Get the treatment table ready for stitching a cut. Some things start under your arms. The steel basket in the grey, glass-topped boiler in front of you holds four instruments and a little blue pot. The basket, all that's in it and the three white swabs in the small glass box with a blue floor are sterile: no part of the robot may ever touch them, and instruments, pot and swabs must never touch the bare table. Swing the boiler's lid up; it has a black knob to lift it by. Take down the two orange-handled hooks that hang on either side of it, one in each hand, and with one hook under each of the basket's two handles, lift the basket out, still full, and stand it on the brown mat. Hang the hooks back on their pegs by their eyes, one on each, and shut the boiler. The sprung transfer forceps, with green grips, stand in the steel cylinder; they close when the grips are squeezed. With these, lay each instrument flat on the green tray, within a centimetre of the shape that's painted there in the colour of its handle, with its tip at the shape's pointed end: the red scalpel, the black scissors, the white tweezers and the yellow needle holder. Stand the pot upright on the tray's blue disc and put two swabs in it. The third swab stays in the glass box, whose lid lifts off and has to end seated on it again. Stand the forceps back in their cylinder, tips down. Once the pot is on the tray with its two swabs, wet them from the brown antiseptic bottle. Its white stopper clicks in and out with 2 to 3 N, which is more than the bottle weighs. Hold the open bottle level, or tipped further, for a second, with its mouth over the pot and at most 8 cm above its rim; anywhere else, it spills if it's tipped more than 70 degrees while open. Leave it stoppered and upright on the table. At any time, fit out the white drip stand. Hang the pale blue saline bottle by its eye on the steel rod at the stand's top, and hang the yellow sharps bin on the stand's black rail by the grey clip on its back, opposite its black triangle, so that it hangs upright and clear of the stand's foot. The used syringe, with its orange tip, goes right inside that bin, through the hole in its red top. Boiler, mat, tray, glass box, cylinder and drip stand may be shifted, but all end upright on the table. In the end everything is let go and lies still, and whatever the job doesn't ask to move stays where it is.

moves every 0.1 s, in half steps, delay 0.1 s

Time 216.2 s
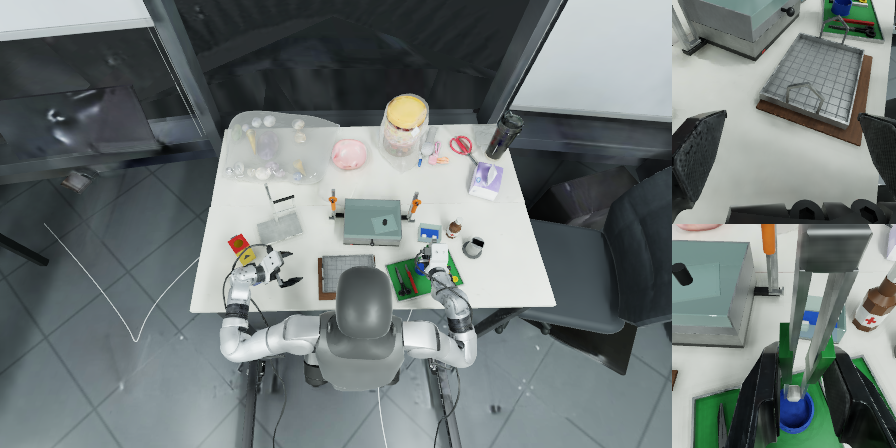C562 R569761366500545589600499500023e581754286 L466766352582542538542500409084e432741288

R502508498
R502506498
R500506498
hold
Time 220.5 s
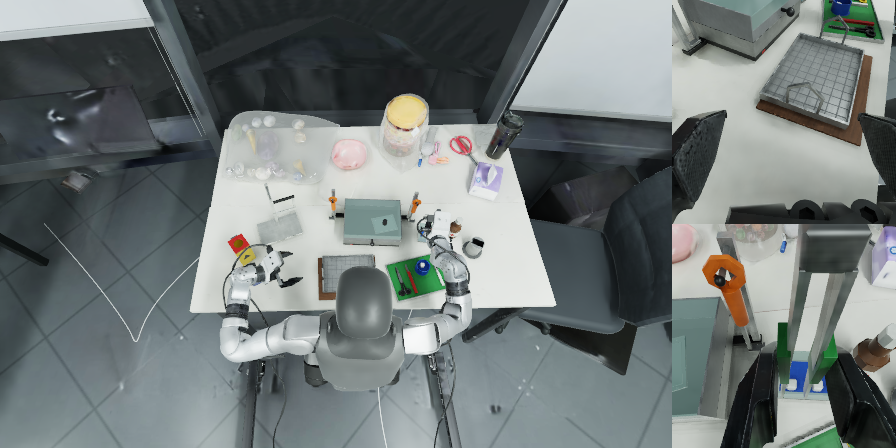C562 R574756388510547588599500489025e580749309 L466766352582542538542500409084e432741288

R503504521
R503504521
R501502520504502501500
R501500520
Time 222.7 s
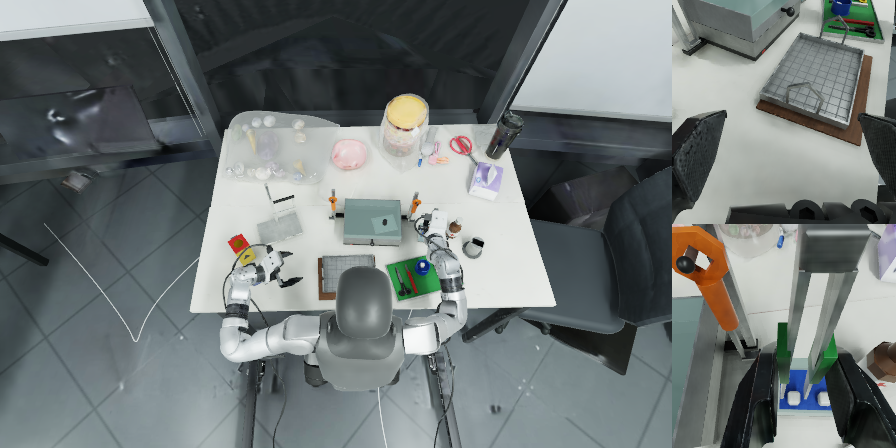C562 R575764393511546588599501487026e578751310 L466766352582542538542500409084e432741288

R502516498
R502518498
R503520496
R503520496
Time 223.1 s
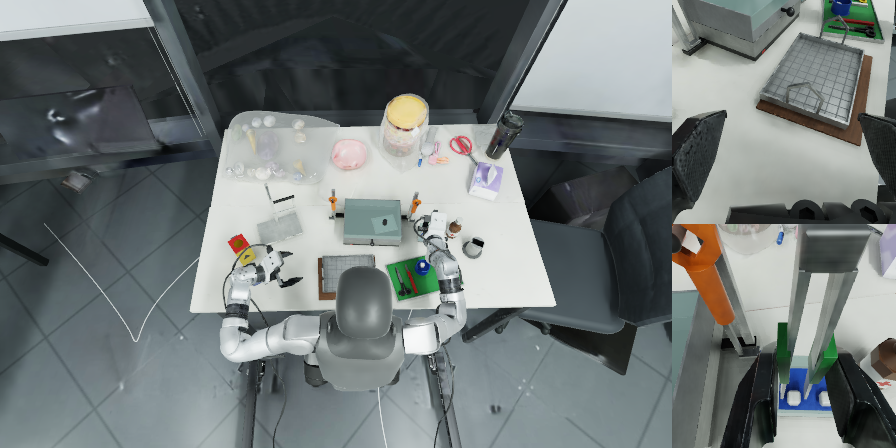C562 R575766393512546588599501487026e578752310 L466766352582542538542500409084e432741288

R500520498
R502520498
R503514496
R503510496
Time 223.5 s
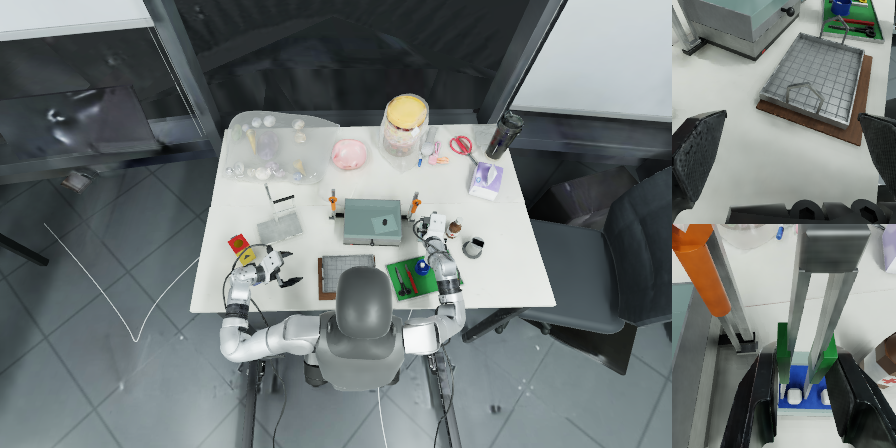C562 R575769393512546588599501487026e577752309 L466766352582542538542500409084e432741288

R501506496
R501504496
R501506496
R501506496
hold
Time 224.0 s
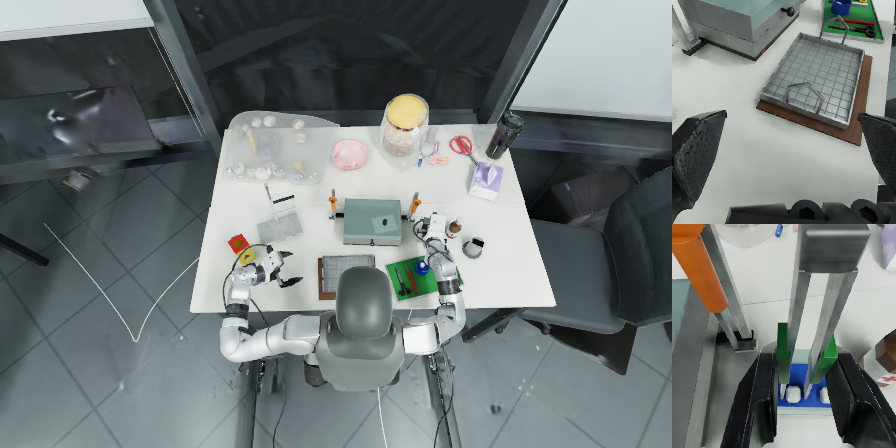C562 R575769393512546588599500486026e577753309 L466766352582542538542500409084e432741288

hold
hold
R500500500500502500490
hold
R500500500500502500477
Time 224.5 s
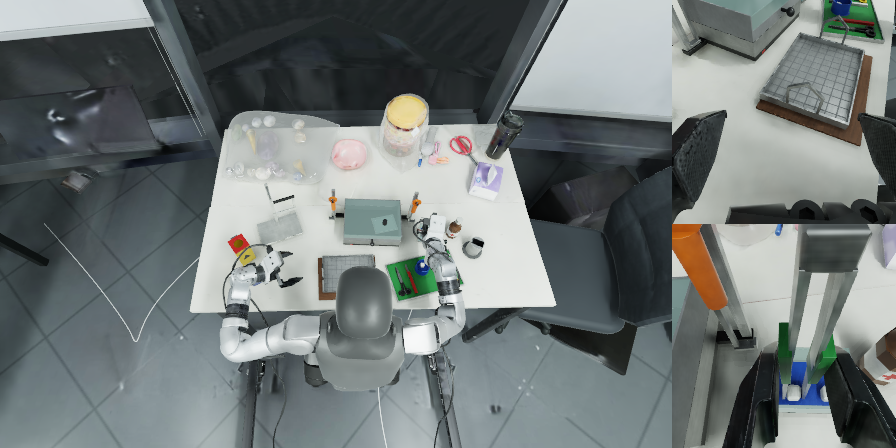C562 R575770393512546588599500486024e577753309 L466766352582542538542500409084e432741288

R500500500498500500478
R500498500498500500478
R500500500500500500478
hold
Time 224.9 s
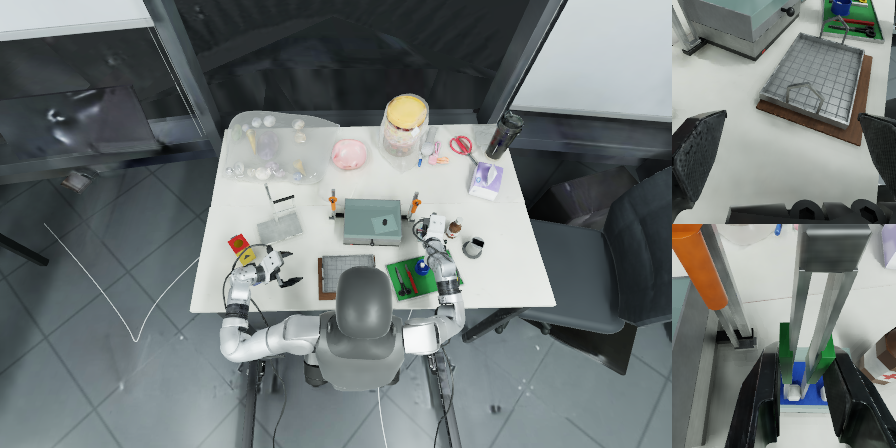C562 R575770393512547588599500486023e577753309 L466766352582542538542500409084e432741288

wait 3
R504476503
R507452507
R507432509
R505428509
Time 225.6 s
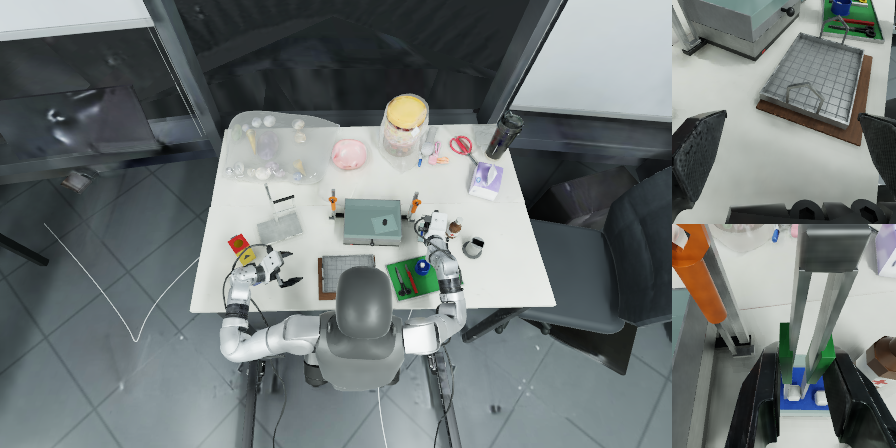C562 R576765394513546588599499485023e578751310 L466766352582542538542500409084e432741288

R498442488
R490454468
R482474443498494500490
R480494426498490500490
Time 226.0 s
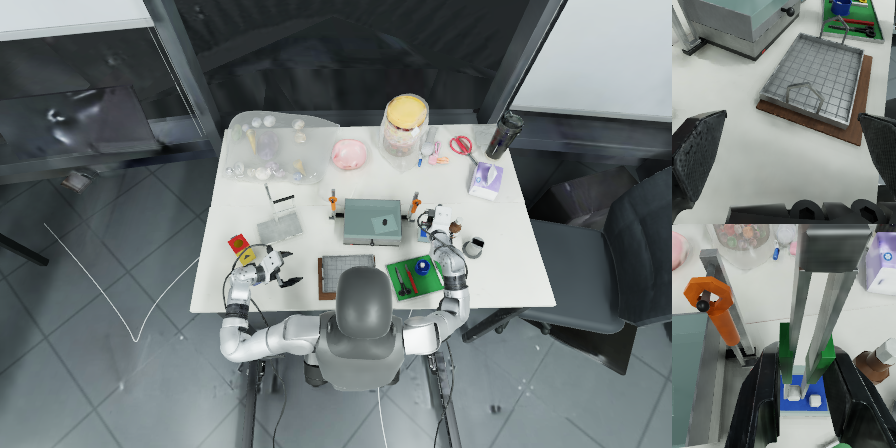C562 R576755391513546588599500485023e579748311 L466766352582542538542500409084e432741288

R482502429500488500490
R480496432504488501490
R482498429504488501490
R482500433502490500490
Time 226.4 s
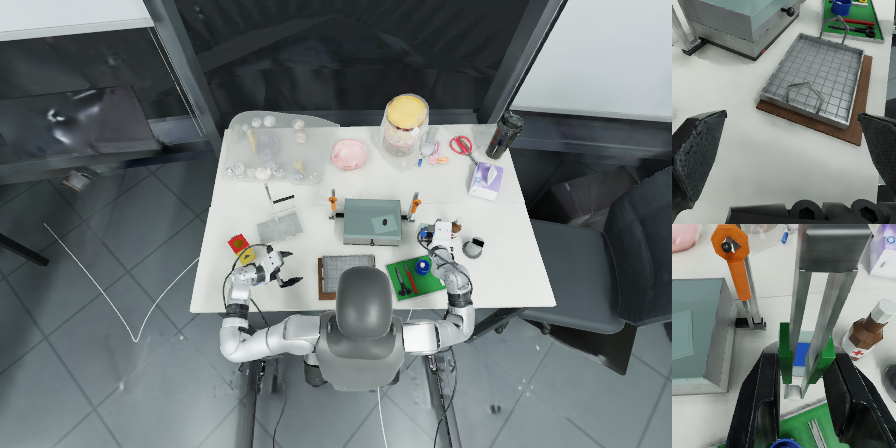C562 R573757378508547588600499491023e581751301 L466766352582542538542500409084e432741288

R483500439502490500490
R483500449502490500490
R489506454500492500490
R489502464502494502490
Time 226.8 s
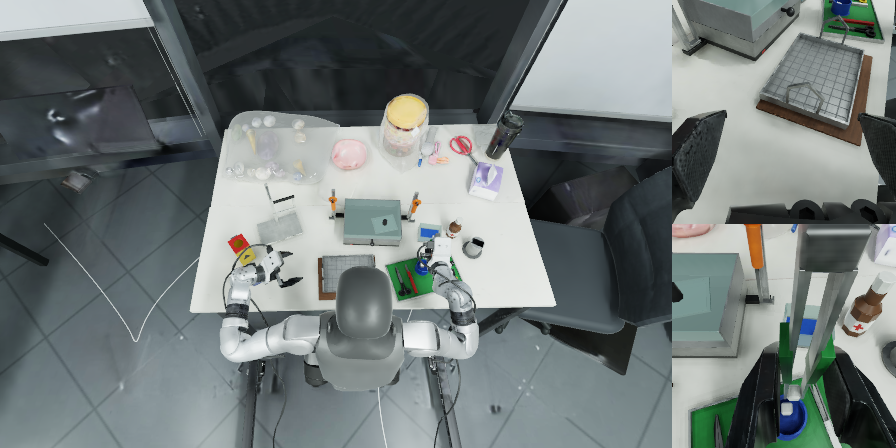C562 R571758367504547588600499496023e582753291 L466766352582542538542500409084e432741288

R492504469500496502490
R495504481
R496510489
R497516493
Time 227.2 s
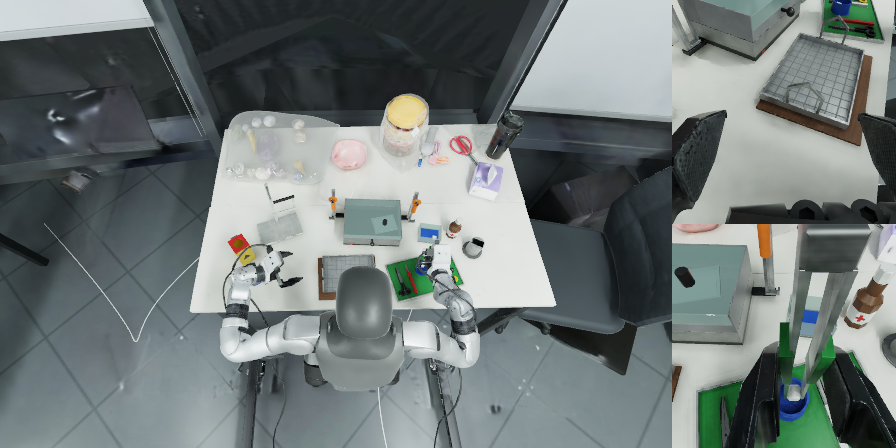C562 R570758363502546589600499499023e582753286 L466766352582542538542500409084e432741288

R499522492
R501522494498498500490
R501524494
R503520494
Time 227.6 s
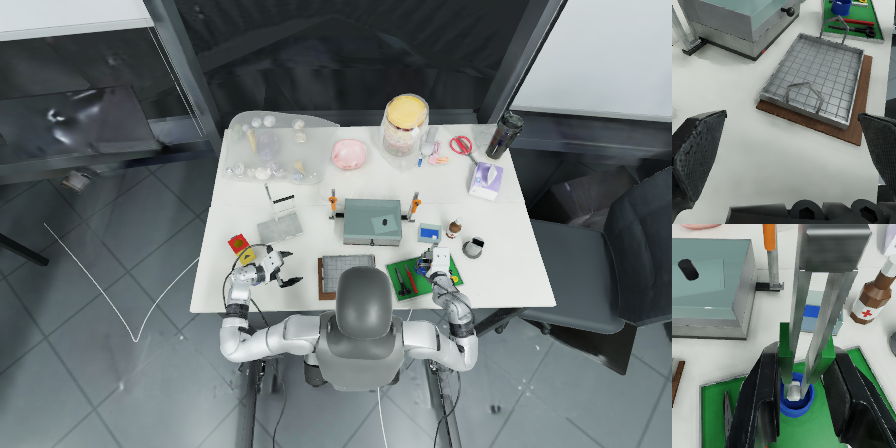C562 R569760362500546589600500500023e581754284 L466766352582542538542500409084e432741288

R501516496
R500510498
R500508498
R501508496
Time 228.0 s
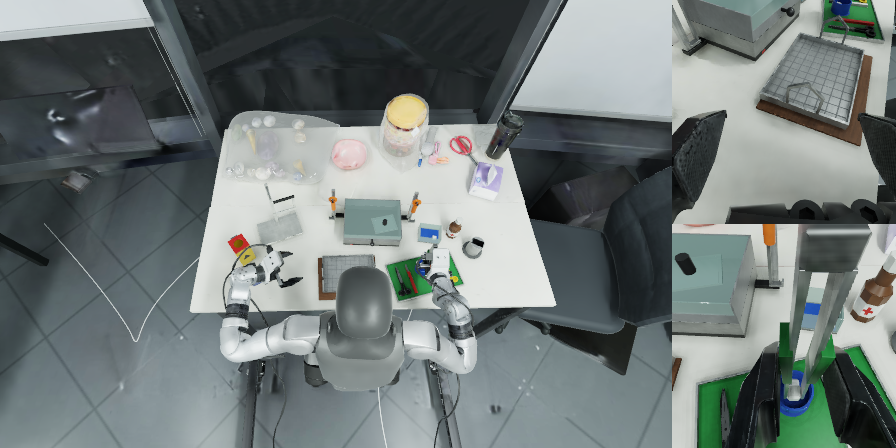C562 R569761362500546589600499500023e580755283 L466766352582542538542500409084e432741288

R501508496
R501508496
R500506498
R500504498
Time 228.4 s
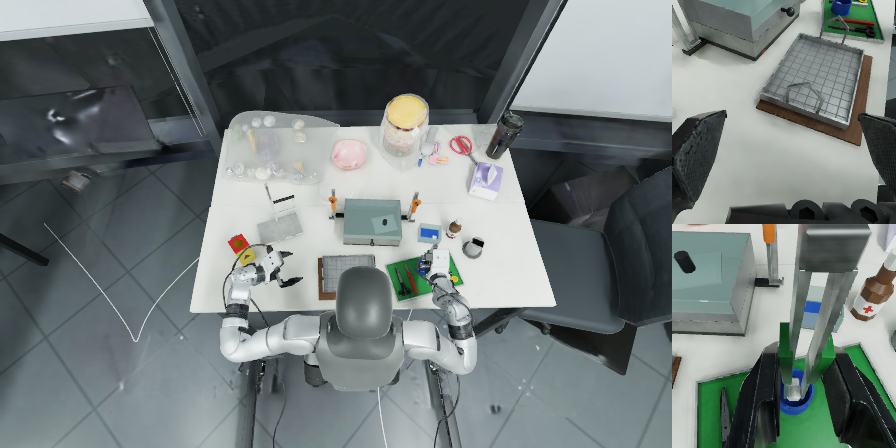C562 R569762361500546589600500500023e580755282 L466766352582542538542500409084e432741288

hold
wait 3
R502510500
R502518502
R502516502
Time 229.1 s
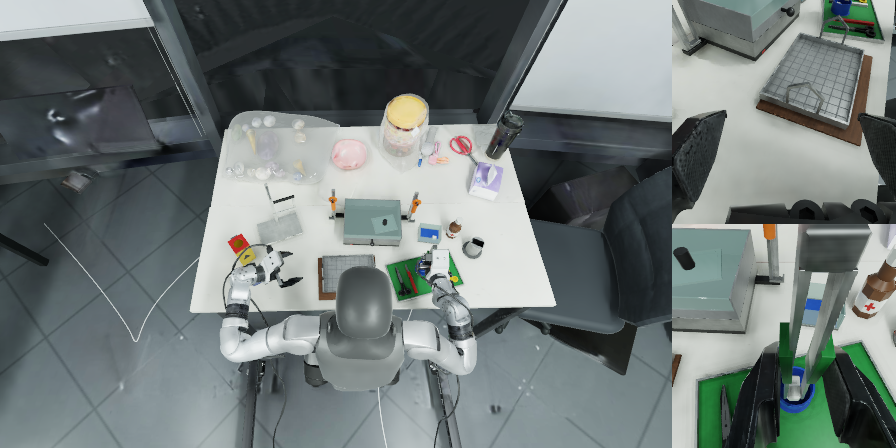C562 R569763361500547588600500500023e580755282 L466766352582542538542500409084e432741288

R502514502
R502514502
R502518502
R502516502
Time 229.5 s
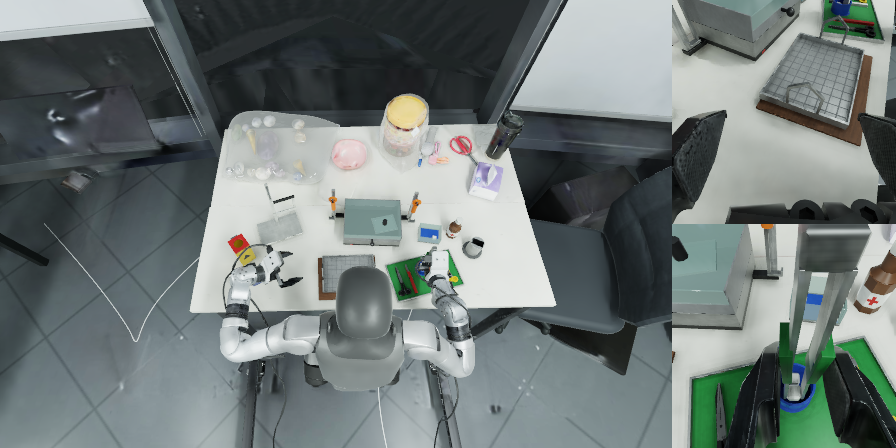C562 R569766361500547588600500500023e579755280 L466766352582542538542500409084e432741288

R500516502
R500512502
R500506502
hold
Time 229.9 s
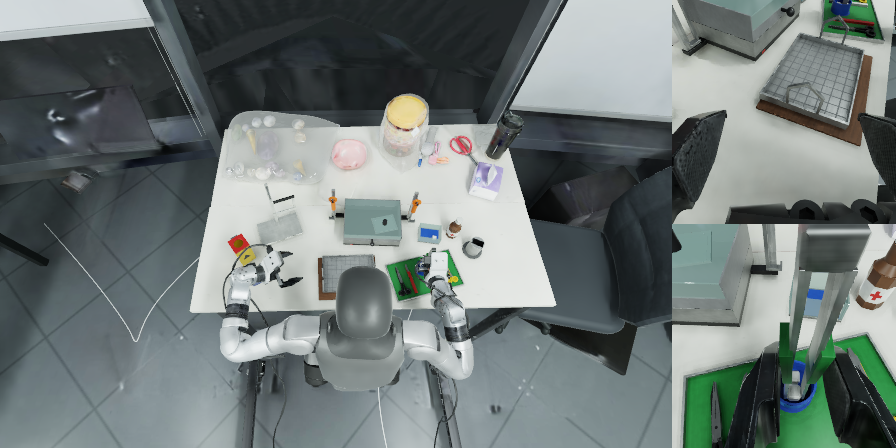C562 R570769362500547588600500500023e578756279 L466766352582542538542500409084e432741288

hold
hold
R498500500500500500509
hold
hold
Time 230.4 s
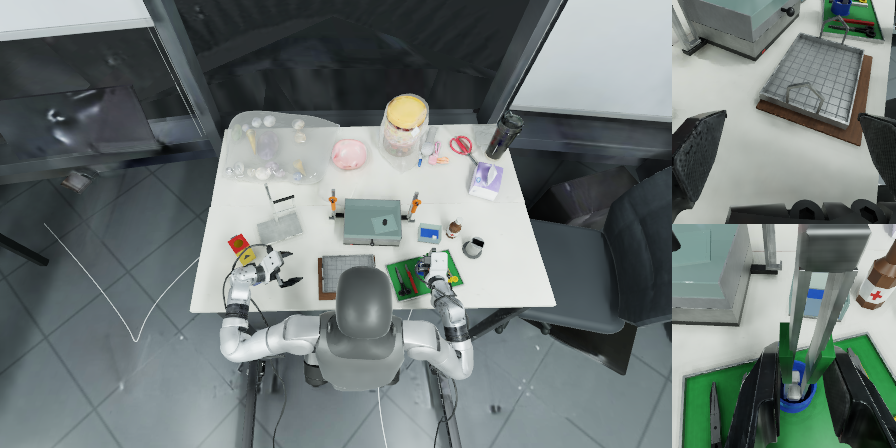C562 R570769362500547588600500500023e578756279 L466766352582542538542500409084e432741288

hold
R498498500500500500509
hold
R498472502
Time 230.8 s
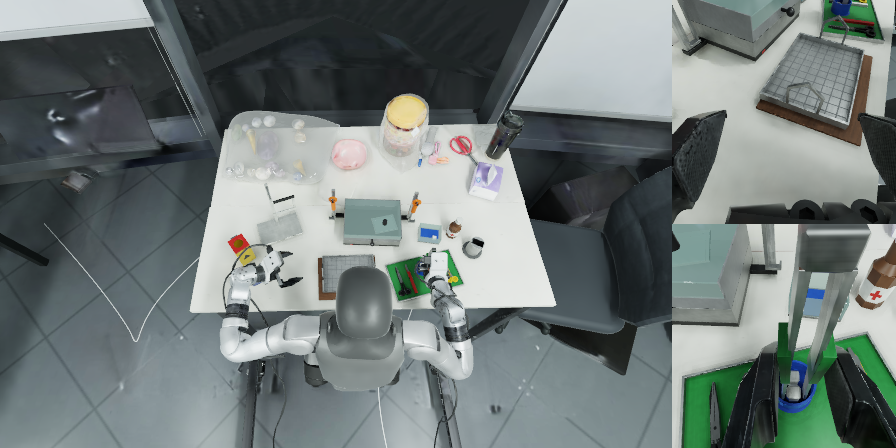C562 R570769362501547588600500499025e578756280 L466766352582542538542500409084e432741288

R499444506
R501418506502504500500
R508410503500508500500
R531436507498514502500
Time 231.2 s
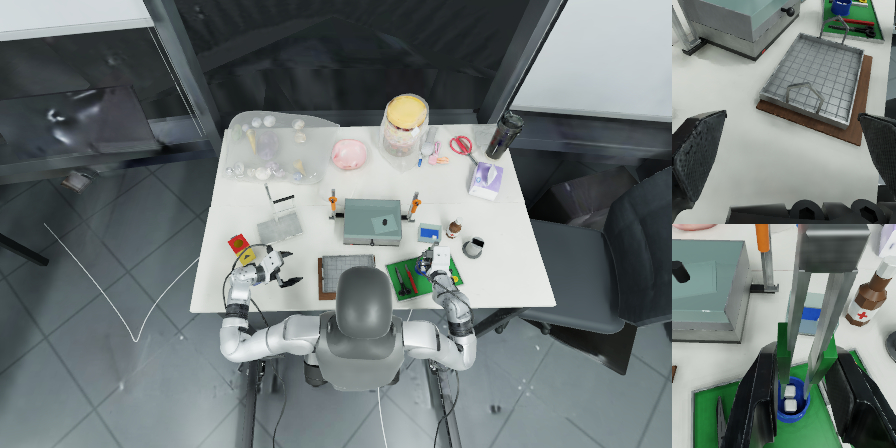C562 R570758363503545589600499497025e581754286 L466766352582542538542500409084e432741288

R558466517495518503500
R575486523497522506500
R581488528500522502500
R587492529500522500500
